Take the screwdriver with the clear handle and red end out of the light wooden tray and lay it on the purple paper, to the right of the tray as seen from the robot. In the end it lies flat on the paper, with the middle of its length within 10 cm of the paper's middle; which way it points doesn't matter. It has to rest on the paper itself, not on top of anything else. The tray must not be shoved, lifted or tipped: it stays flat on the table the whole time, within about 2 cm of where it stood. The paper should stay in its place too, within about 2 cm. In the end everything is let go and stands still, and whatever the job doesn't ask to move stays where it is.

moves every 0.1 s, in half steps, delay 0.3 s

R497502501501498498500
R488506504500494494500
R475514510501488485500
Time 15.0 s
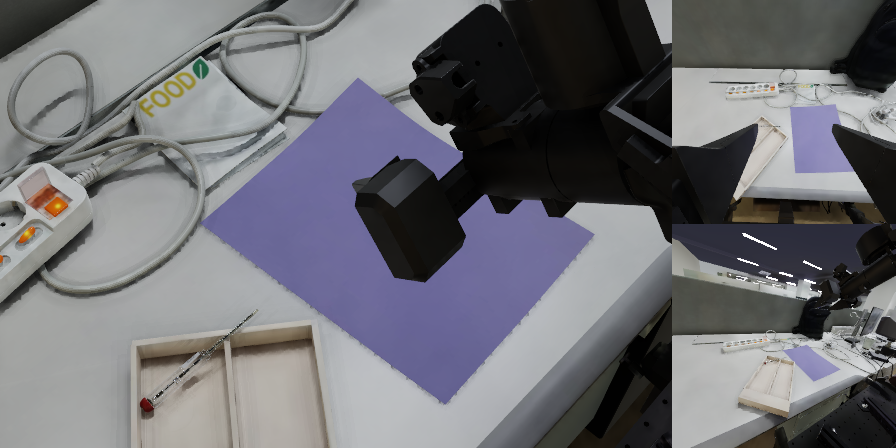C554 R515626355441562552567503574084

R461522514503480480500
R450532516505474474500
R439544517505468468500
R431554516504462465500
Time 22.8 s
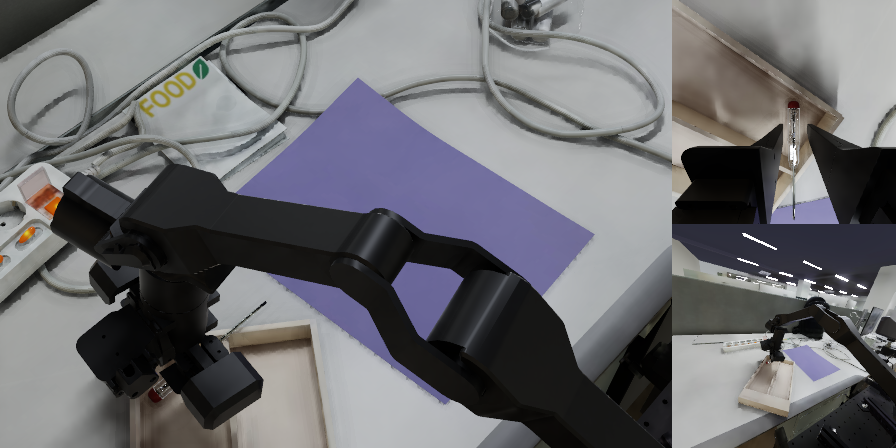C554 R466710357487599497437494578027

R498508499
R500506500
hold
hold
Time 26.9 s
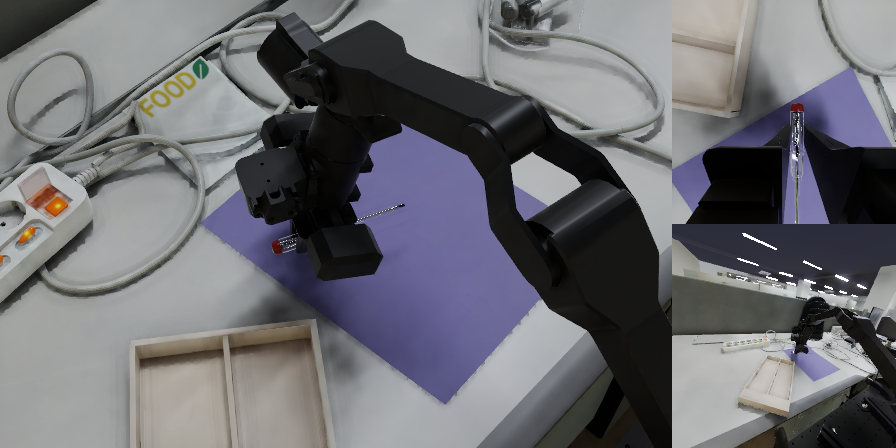C554 R498707394472596491471501596011

R503500503
hold
hold
hold
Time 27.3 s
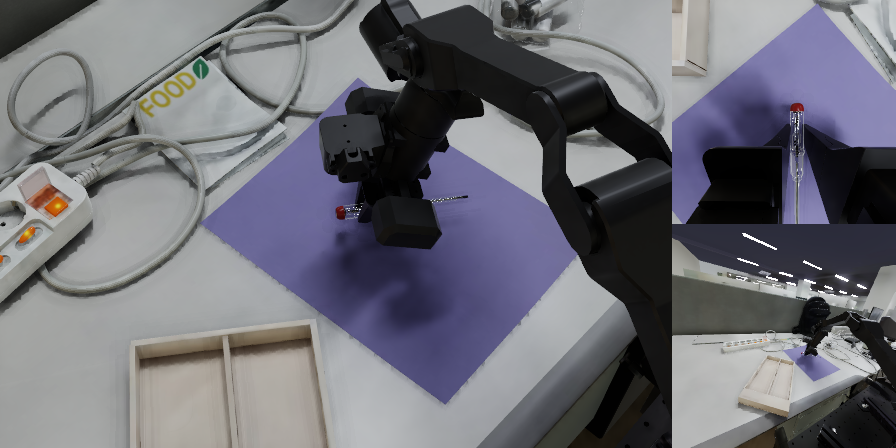C554 R510710404465593492484502599011

hold
R500512500
R500524500
R500526500
R500514500498500499517
R500504500498500499517
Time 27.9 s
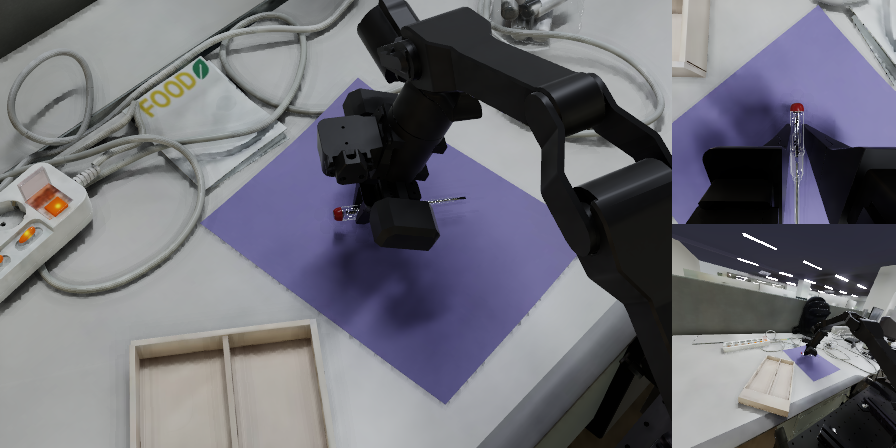C554 R510711404464593493484502599011

R500500500500500500516
hold
hold
hold
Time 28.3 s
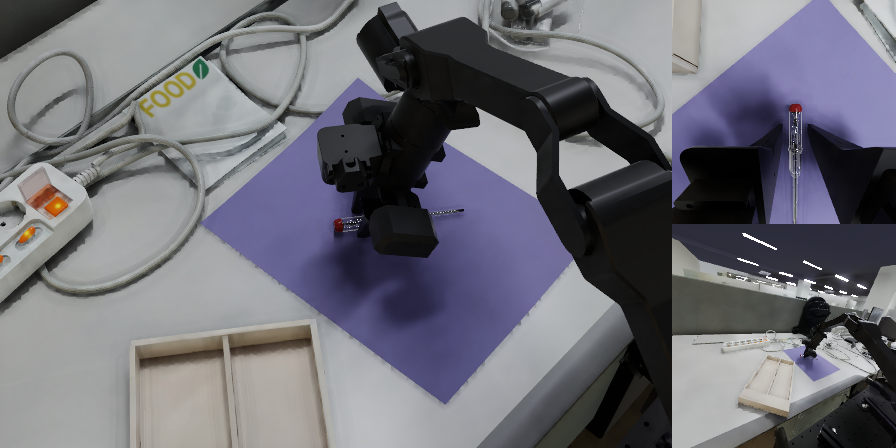C554 R510714404465593492484502599028

R504476501500500500532
R508456501500500500532
R514424503500500500540
R516404502500500500527
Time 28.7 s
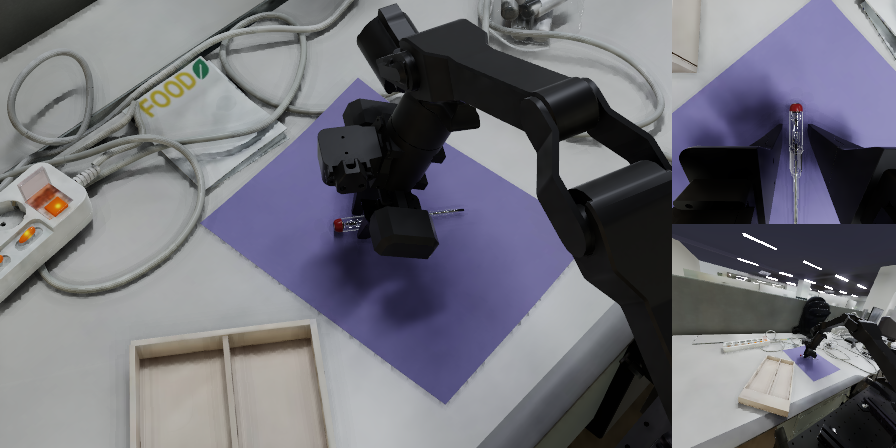C554 R510713404465593492484502599033

R512434502500500500520
R504478499
R501504498
R501504498
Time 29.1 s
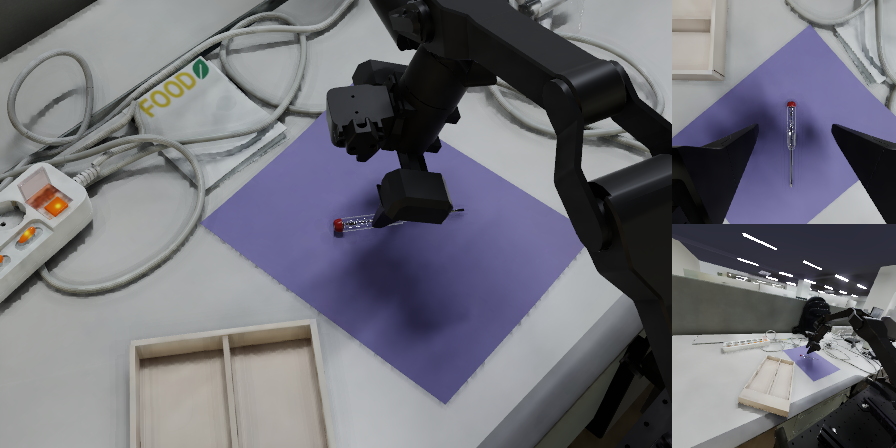C554 R513699405465593492484502599083

hold
hold
hold
hold
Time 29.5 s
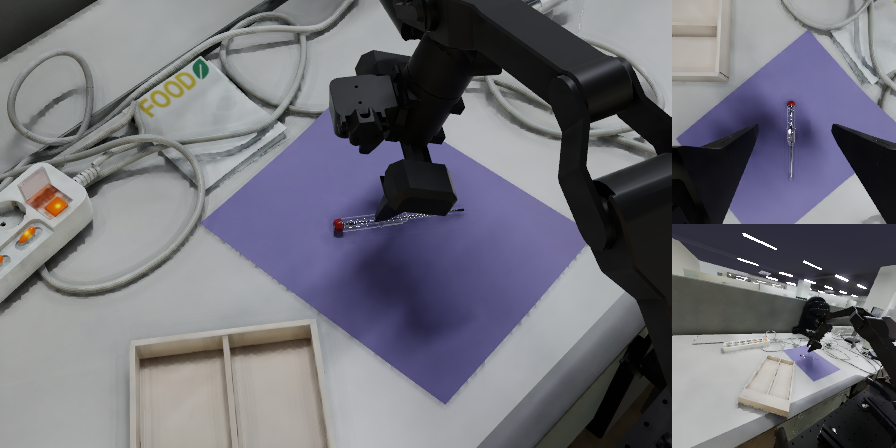C554 R513697404465593492484503599083

hold
hold
hold
hold
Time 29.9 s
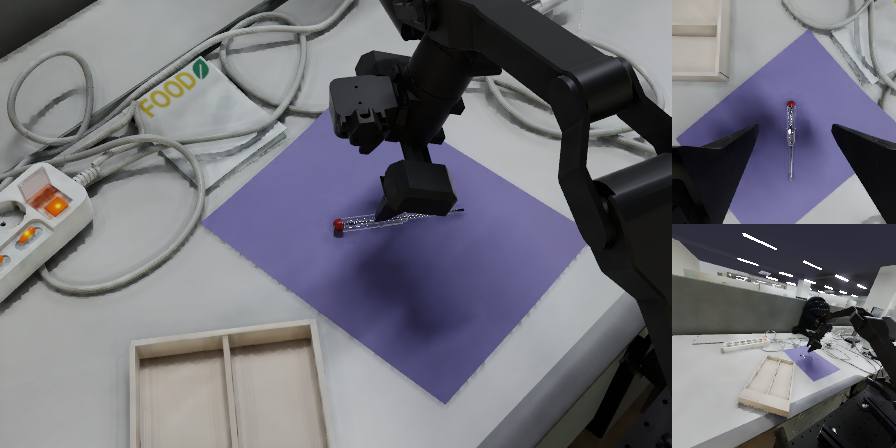C554 R513697404465593492484503599083

hold
hold
hold
hold
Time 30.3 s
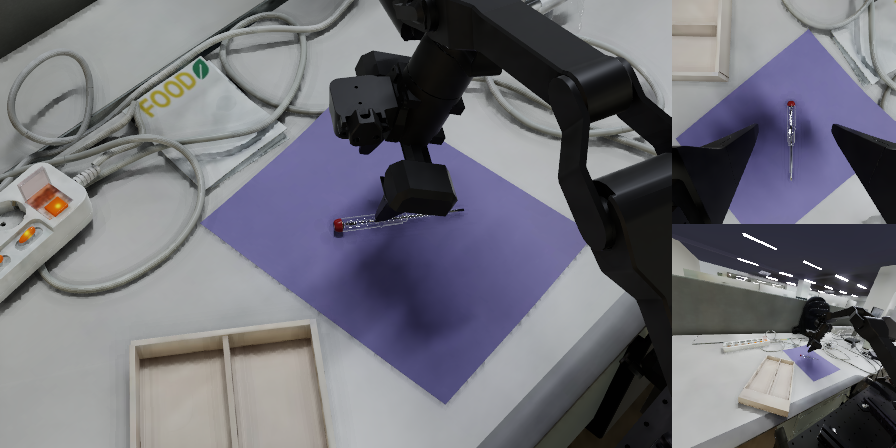C554 R513698404465593492484503599083

done
